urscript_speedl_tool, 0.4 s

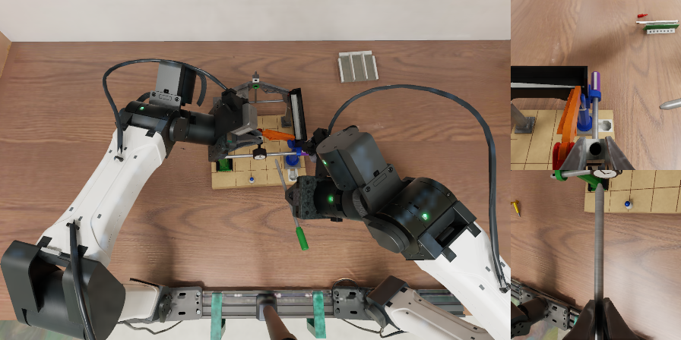R 68 535 139, -51 82 25, 86 50 11, 5. L 3 553 262, 87 49 7, 8 0 -100, 12. Camera 784, 0 94 33, 100 0 0

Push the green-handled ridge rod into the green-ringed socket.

speedl(in_tool([-0.014, -0.034, 0.057, 0.17, 0.16, 0.13]), a=5) # right
rq_move(255) # right
speedl(in_tool([0.000, 0.000, 0.000, 0.00, 0.00, 0.00]), a=5) # left
rq_move(255) # left
